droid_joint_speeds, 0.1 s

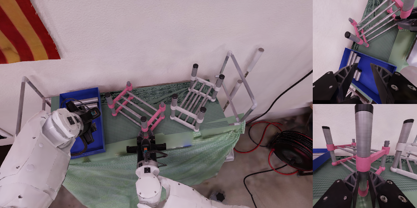R joints -47 -100 26 -67 47 12 -68, 584 119 43, 96 -8 -25, -8 -100 1, 16. L joints -45 -56 71 -71 -72 12 -38, 611 310 149, 50 -13 -85, -83 -34 -44, 41. Camera 264 126 813, 49 -8 -87, -16 -99 0

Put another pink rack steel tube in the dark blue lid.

[-0.07, 0.99, 0.02, -0.96, 0.27, 0.26, 0.98, 1.00, -0.38, 0.62, -0.28, -0.95, -0.69, 0.22, 0.75, 0.54]
